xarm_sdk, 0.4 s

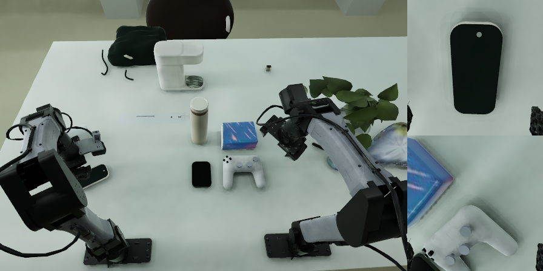R 284 -230 159, 24 5 -97, -70 -69 -20, 93. L 254 418 92, 1 0 -100, -88 -48 0, 94. Camera -118 35 826, 55 -3 -83, -4 -100 2
right.set_servo_cartesian([283.8, -230.2, 158.9, -168.2, -7.3, -46.8])
right.set_gripper_position(845)
left.set_servo_cartesian([254.5, 417.6, 92.1, -179.8, -0.3, -61.2])
left.set_gripper_position(848)

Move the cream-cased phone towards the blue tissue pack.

right.set_servo_cartesian([283.8, -230.2, 158.9, -168.1, -7.4, -46.8])
right.set_gripper_position(847)
left.set_servo_cartesian([246.9, 421.3, 49.8, -180.5, -0.3, -61.2])
left.set_gripper_position(850)
